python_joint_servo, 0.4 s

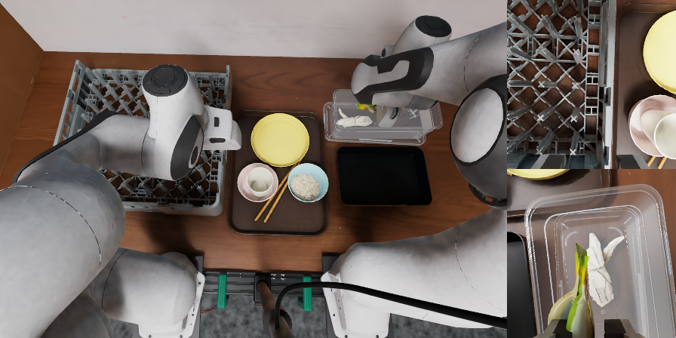R joints -11 9 3 -142 -1 150 -46, 472 -322 158, 0 0 -100, 99 -12 0, 17. L joints -11 -32 -9 -170 -10 139 34, 296 153 233, 0 -3 -100, 0 -100 3, 31. Camera 15 27 911, 32 0 -95, 0 -100 0
right.servo_j([-0.201, 0.155, 0.047, -2.474, -0.016, 2.622, -0.804])
right.gripper.move(0.017)
left.servo_j([-0.185, -0.556, -0.156, -2.967, -0.172, 2.425, 0.600])
left.gripper.move(0.031)

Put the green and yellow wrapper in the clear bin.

right.servo_j([-0.335, 0.355, 0.002, -2.347, -0.016, 2.695, -1.093])
right.gripper.move(0.012)
left.servo_j([-0.361, -0.226, -0.285, -2.983, -0.339, 2.790, 0.470])
left.gripper.move(0.032)
